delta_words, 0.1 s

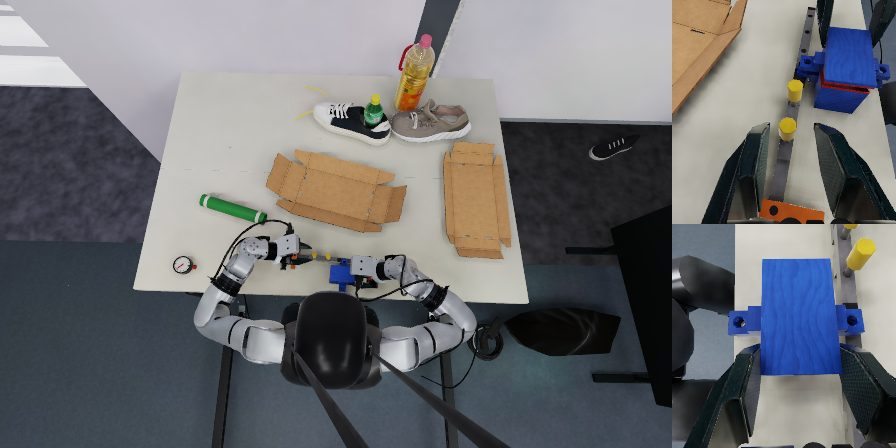R 65 951 174, -68 73 4, 8 2 100, 46. L -63 930 230, 85 53 7, 8 -1 -100, 30. Camera 1000, 2 95 33, 100 -2 0

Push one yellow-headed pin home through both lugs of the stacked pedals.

R up 6 away 3 tipaway 1 close 46 L right 0 close 1
